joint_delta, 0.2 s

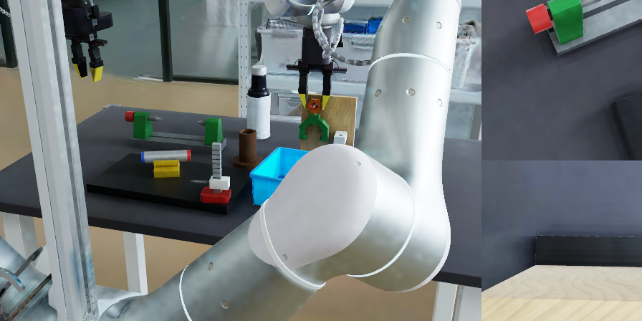R joints 33 -58 -21 71 -26 18 33, 769 -178 148, 0 0 -100, 0 -100 0, 36. L joints -21 -26 23 88 35 21 9, 620 332 220, 8 -3 -100, -38 -93 0, 43. Camera -563 -394 560, 88 27 -39, 29 -96 -1

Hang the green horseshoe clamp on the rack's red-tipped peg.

R496496501496502496497464 L500500500500500500500501
